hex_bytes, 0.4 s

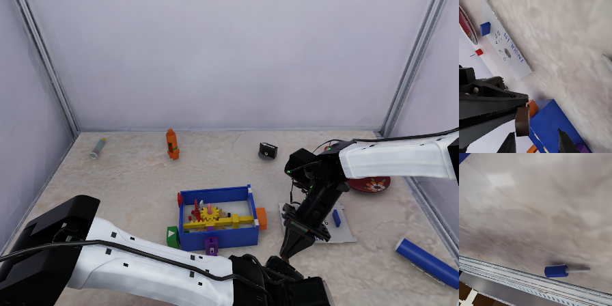R 120 586 363, -49 78 -40, 87 38 -32, 9. L 97 568 310, 27 61 74, -53 74 -42, 33. Camera 665, 0 64 77, 100 0 0

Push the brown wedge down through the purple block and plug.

80D807801800800800F597FA8038137FD801809AA2
